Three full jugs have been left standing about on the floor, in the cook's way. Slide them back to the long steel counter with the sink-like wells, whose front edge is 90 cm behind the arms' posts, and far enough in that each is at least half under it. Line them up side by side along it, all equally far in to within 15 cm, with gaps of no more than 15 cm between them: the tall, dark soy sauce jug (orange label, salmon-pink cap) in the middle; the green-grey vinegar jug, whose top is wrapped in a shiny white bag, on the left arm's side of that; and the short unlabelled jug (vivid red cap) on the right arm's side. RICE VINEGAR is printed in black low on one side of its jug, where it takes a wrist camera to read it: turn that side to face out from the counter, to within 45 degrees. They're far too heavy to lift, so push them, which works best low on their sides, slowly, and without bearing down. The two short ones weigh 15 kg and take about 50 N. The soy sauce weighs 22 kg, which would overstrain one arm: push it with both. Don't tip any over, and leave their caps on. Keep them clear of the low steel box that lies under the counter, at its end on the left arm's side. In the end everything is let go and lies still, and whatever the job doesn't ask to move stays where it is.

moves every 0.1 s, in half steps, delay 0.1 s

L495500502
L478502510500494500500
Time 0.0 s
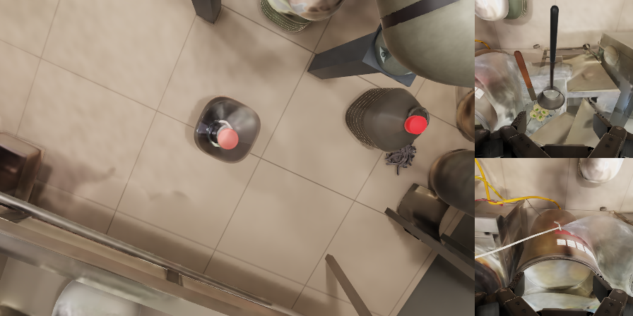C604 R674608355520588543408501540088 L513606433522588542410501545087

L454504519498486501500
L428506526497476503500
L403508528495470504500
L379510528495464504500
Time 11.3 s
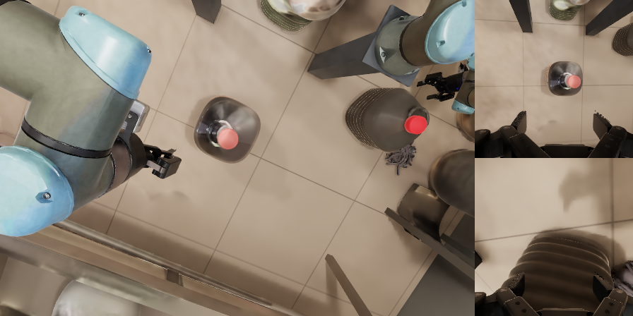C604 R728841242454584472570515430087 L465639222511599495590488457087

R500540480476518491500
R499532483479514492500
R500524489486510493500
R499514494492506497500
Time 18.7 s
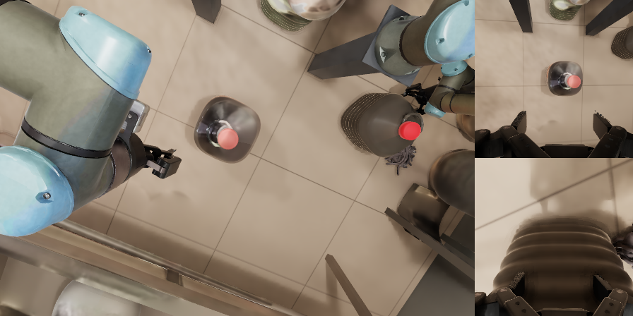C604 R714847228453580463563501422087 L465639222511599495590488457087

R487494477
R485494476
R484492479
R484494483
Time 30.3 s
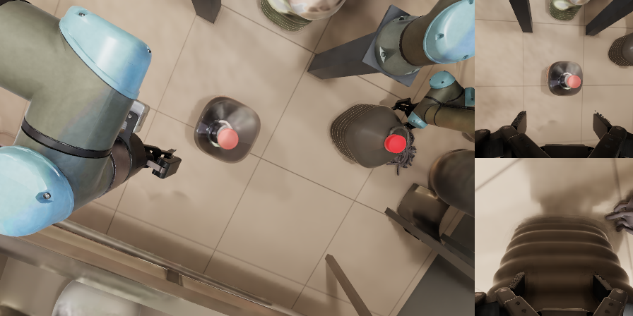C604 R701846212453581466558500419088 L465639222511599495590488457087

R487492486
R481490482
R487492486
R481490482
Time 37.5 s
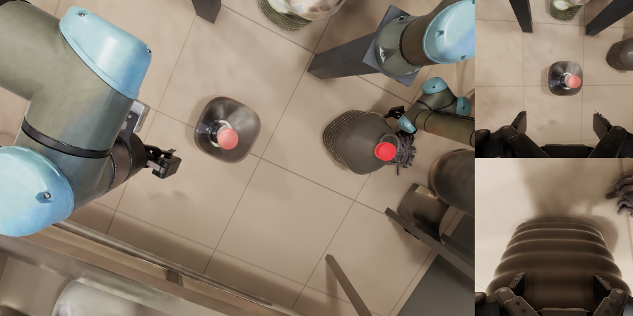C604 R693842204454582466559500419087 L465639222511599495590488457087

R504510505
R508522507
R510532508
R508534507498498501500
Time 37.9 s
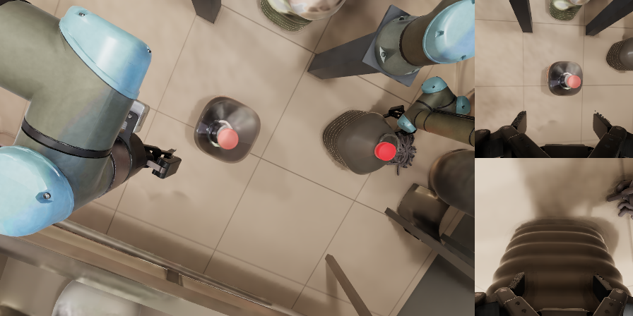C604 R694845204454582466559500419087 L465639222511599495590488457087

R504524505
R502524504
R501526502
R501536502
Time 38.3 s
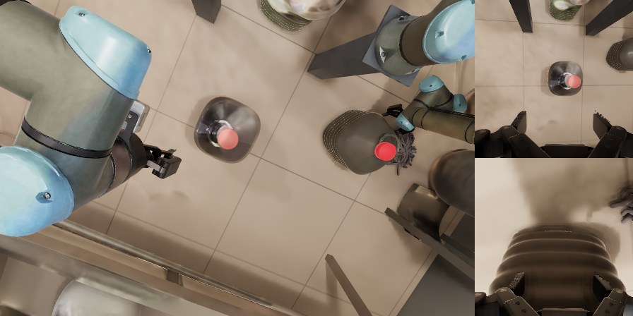C604 R695851205454582465560500420087 L465639222511599495590488457087

R501532502
R493520494
R483506488
R482498484
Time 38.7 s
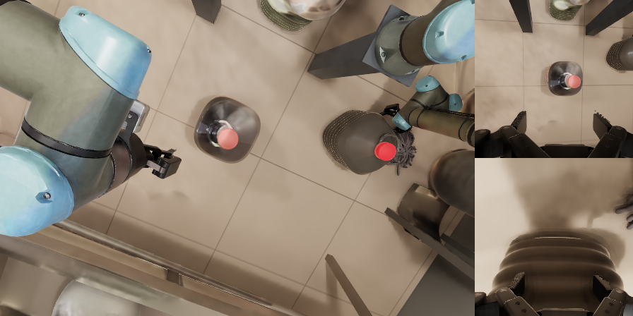C604 R694855204454582465560500420087 L465639222511599495590488457087

R486496489
R492496493
R494496492
R491494491
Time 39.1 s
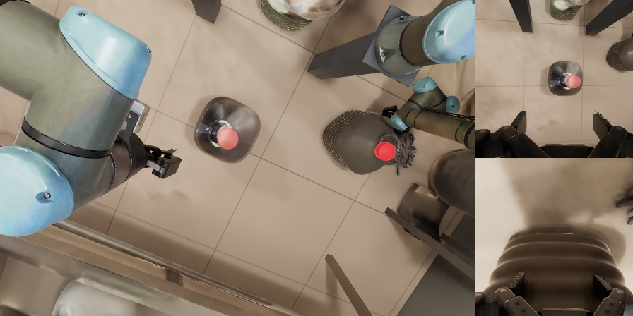C604 R693854203455582466560500420088 L465639222511599495590488457087

R491492489
R491490489
R492490488
R493490485
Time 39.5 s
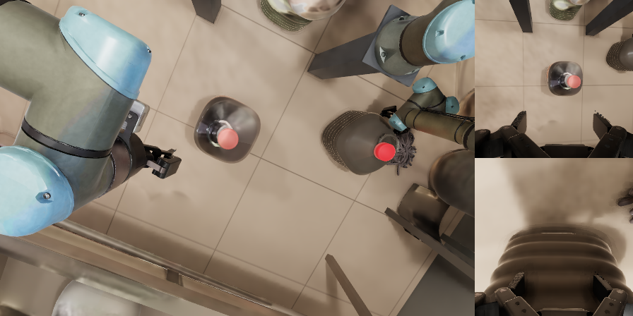C604 R692854203454582466560500420087 L465639222511599495590488457087

R491490484
R493490484
R489488481
R492490482
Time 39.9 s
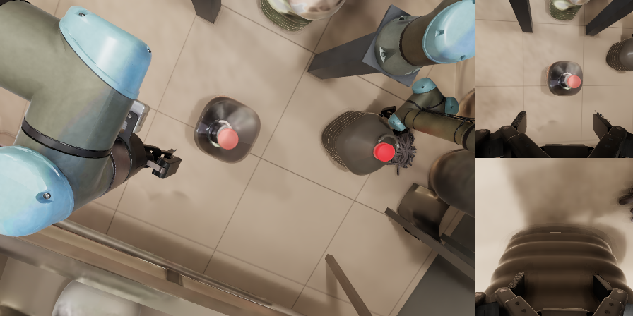C604 R692854203455582466560500420087 L465639222511599495590488457087

R486488480
R489488481
R486488478
R492488482
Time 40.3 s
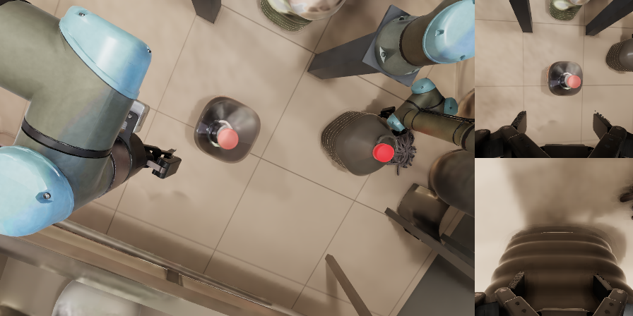C604 R691854202455583466560500420087 L465639222511599495590488457087

R486488480
R492488482
R486486478
R492490482
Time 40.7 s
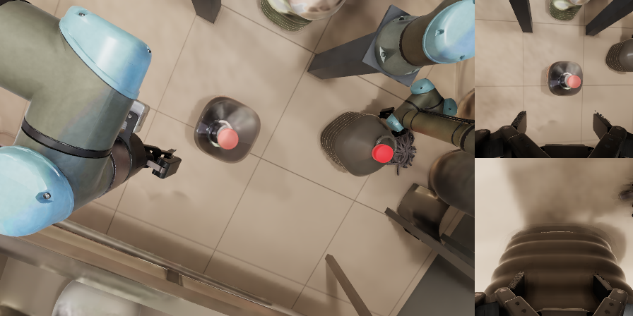C604 R689854202455582466560500420088 L465639222511599495590488457087

R487488477
R491490480
R486490480
R488490479
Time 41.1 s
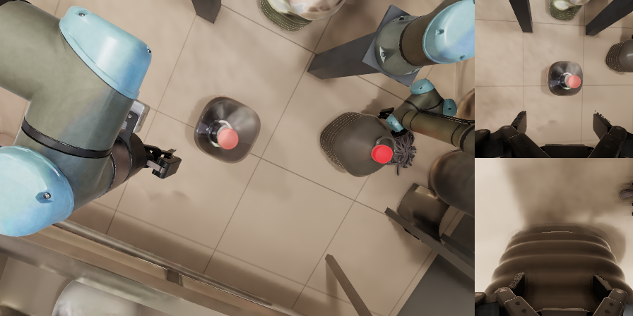C604 R689853201455583466560500420087 L465639222511599495590488457087

R486488478
R486490480
R483488477
R500500500500500500500
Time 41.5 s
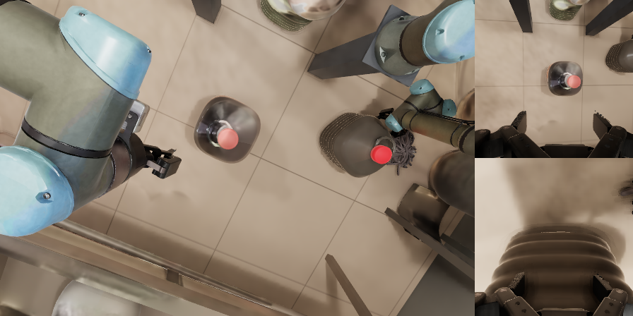C604 R688853200455583466560500420087 L465639222511599495590488457087

R500500500
R505504506
hold
hold
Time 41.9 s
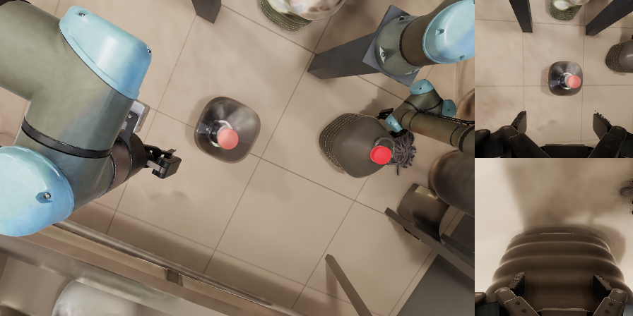C604 R688853201455583466560500420087 L465639222511599495590488457087

R498496496
R496494491
R495492489
R499492487
R500492489
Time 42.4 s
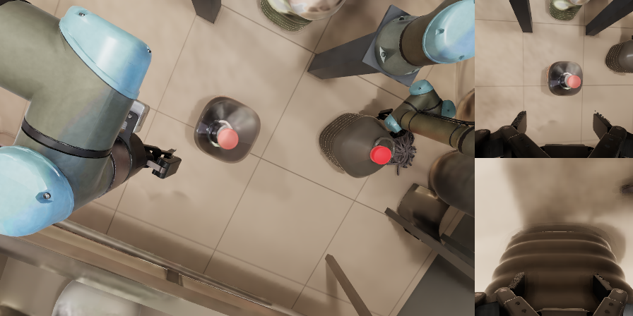C604 R687853200455583467560501420087 L465639222511599495590488457087

R498492486
R495492485
R494492483
R493490485
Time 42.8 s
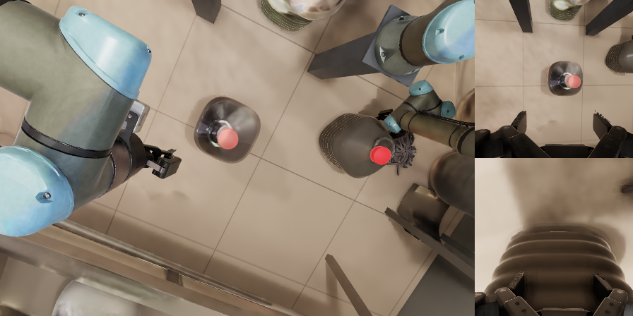C604 R687853200455583467560501420088 L465639222511599495590488457087

R493490485
R492490482
R492490482
R488490479
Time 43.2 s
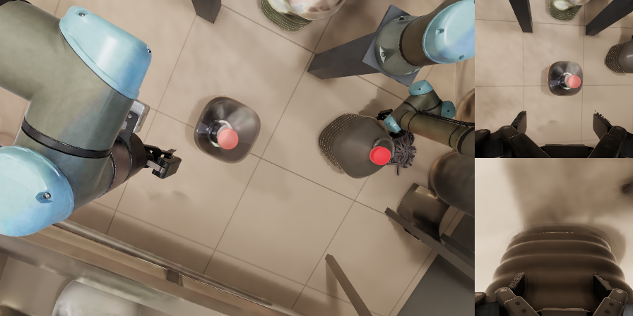C604 R687852199455583467560501420088 L465639222511599495590488457087

R490490483
R486488478
R500500500500500500500
hold
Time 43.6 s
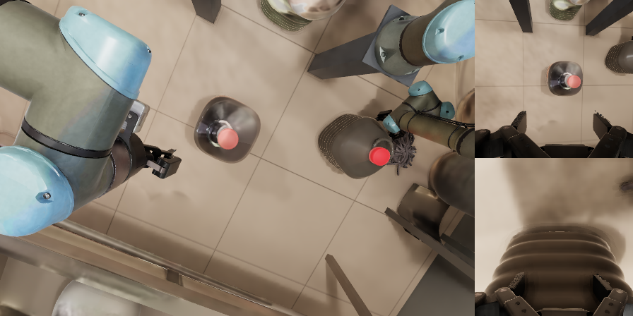C604 R686852199455583467561501420088 L465639222511599495590488457087

R506502504
hold
hold
R498496495498502501500
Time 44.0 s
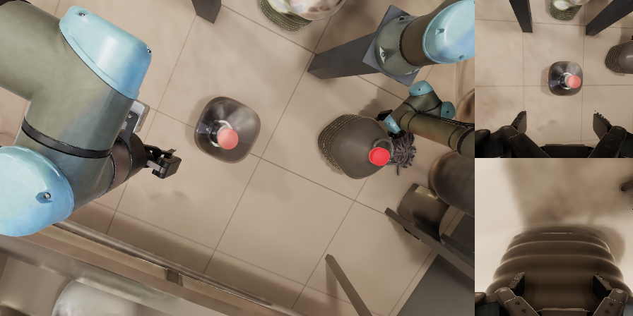C604 R687852199455583467561501420087 L465639222511599495590488457087

R495494489496502502500
R494492487
R497494488
R497494488
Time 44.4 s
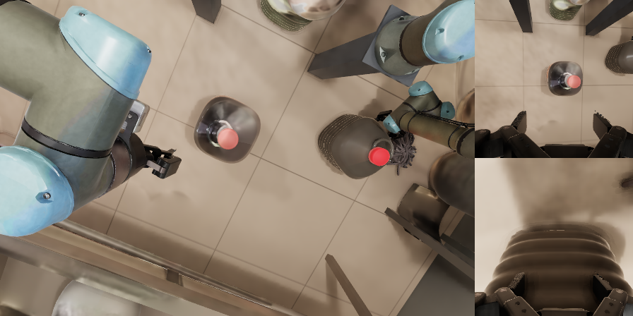C604 R686852198455583466560501420088 L465639222511599495590488457087

R496492486
R493492485
R493490485
R492490486
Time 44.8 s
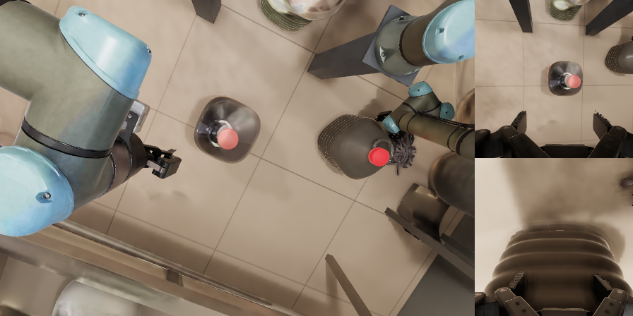C604 R686852198455583466560500420087 L465639222511599495590488457087

R488490483
R490490483
R486490480
R490490483
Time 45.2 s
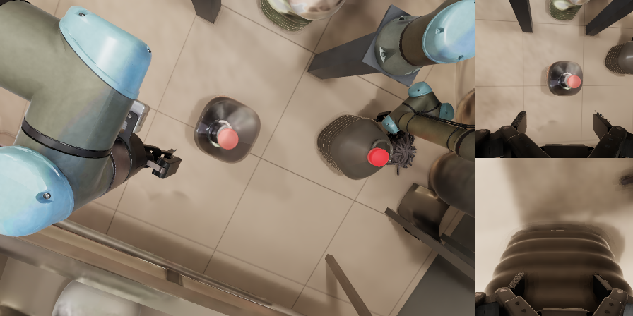C604 R685852198455583467560501420088 L465639222511599495590488457087

R485488481
R488490483
R482488480
R488490483
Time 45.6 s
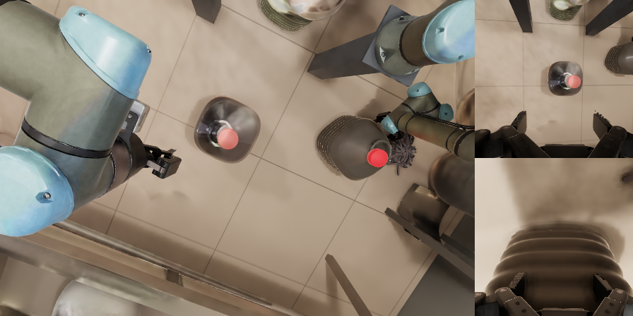C604 R685851197455583467560500420087 L465639222511599495590488457087

R482488480498502501500
R500500500500500500500
R500500500
R507504506
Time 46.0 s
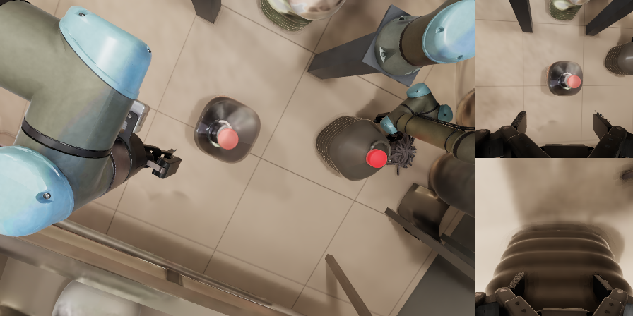C604 R684851197456584467560501420087 L465639222511599495590488457087

hold
hold
R499494494500502500500
R497492488500504500500
R498490486
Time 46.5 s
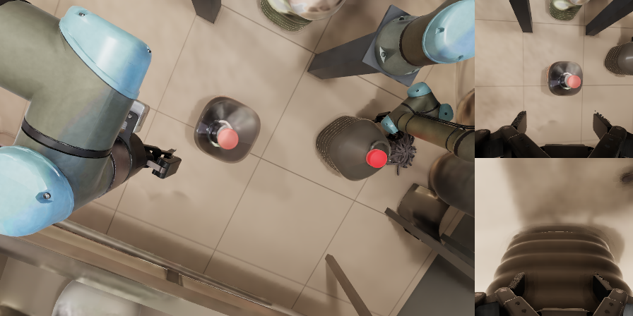C604 R684851196455583467559501420087 L465639222511599495590488457087

R499492487
R499494487
R496494486
R495492485
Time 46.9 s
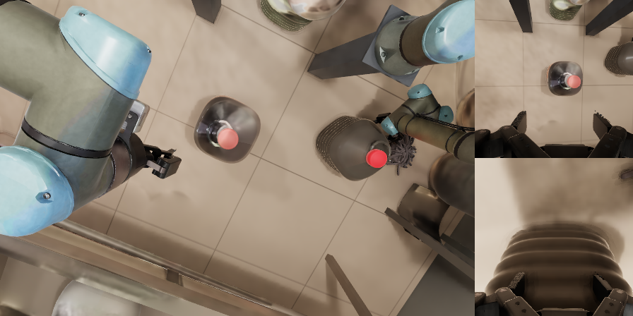C604 R684851196455583468559501419088 L465639222511599495590488457087

R493490485
R493490485
R490490483
R491490480
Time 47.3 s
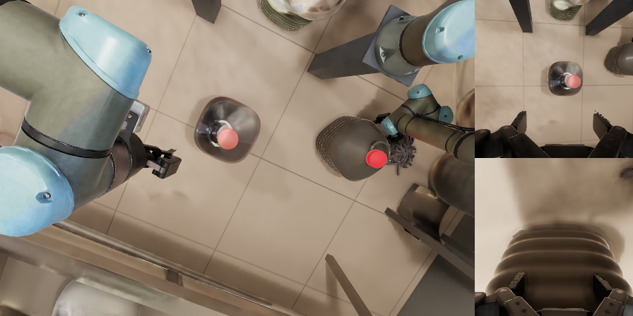C604 R684851196455583468559501419087 L465639222511599495590488457087

R488490479
R500500500500500500500
R500500500
R506502508
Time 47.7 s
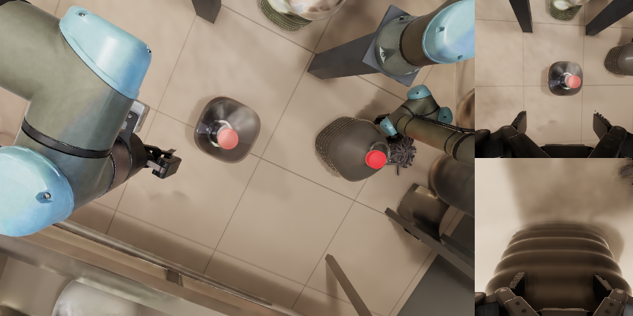C604 R683851195455584469559501419087 L465639222511599495590488457087

R503500503
hold
R499496494
R497492488496502500500
R496492486
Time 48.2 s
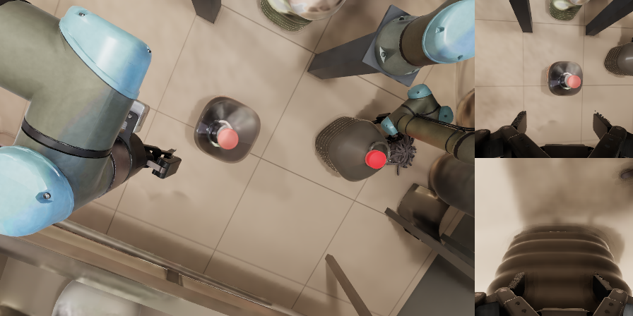C604 R683850195455583468559501419087 L465639222511599495590488457087

R499492487
R498494490
R495494489
R494494487
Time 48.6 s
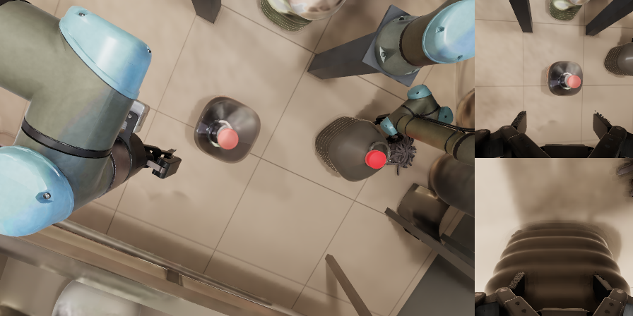C604 R683850195455583467559500419088 L465639222511599495590488457087

R492492488
R492490488
R492490486
R490490483
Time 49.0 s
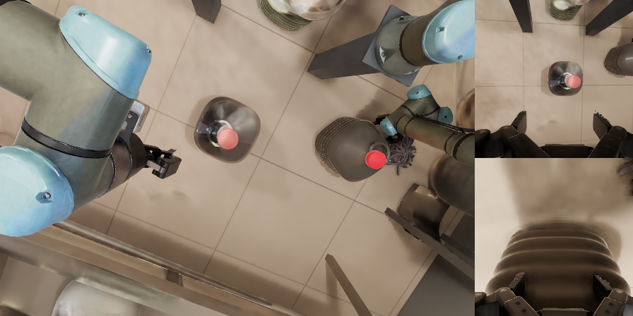C604 R683850194455583468559500419087 L465639222511599495590488457087

R490490483
R486490480
R488490483500500500500
R484488479
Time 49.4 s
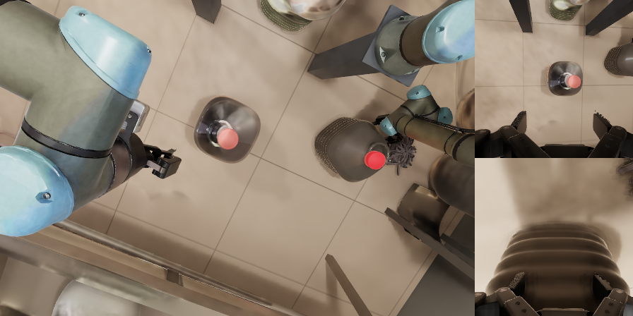C604 R683850194455584468559500419087 L465639222511599495590488457087

R500500500
R500500500
R509502505
hold
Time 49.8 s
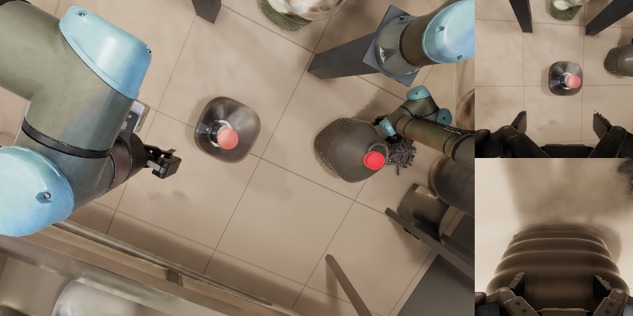C604 R683850194455583468559500419087 L465639222511599495590488457087

hold
R498496495
R496492491
R495492489
R497492488
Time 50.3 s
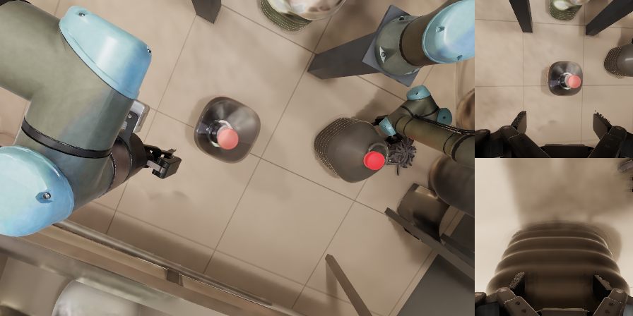C604 R682849193455583468559501419087 L465639222511599495590488457087

R498494490
R497494488
R494492487
R492490486
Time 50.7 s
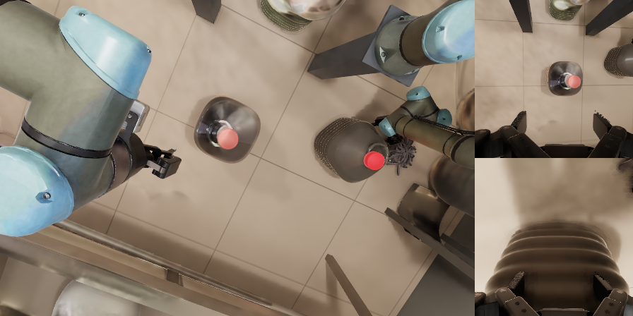C604 R682849193456584468559501419088 L465639222511599495590488457087

R492490486
R492490486
R493490485
R489490485
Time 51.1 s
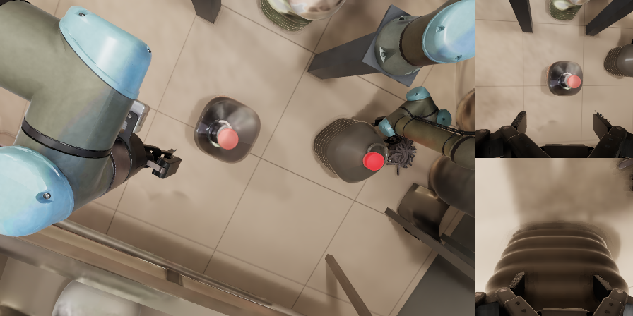C604 R681849193456584469559501420088 L465639222511599495590488457087

R490490483
R485490482
R490490483
R485488481
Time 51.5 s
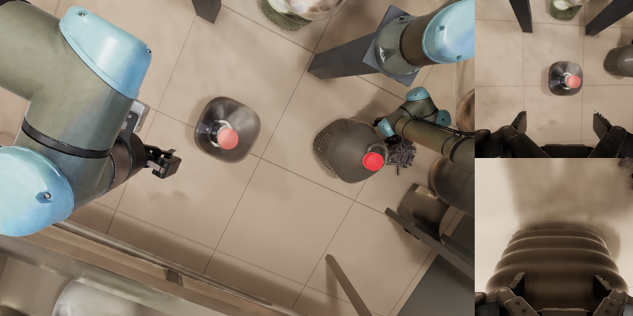C604 R681849192456584468559501420087 L465639222511599495590488457087

R500500500500500500500
hold
R510508507
R506506504
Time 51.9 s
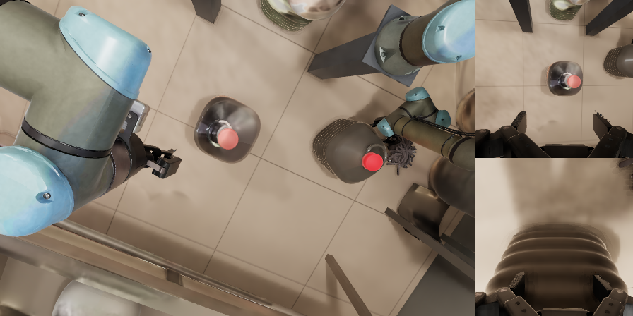C604 R681849192457585469559501420087 L465639222511599495590488457087

R504504505
R498496496
R494492492496500502500
R493490490
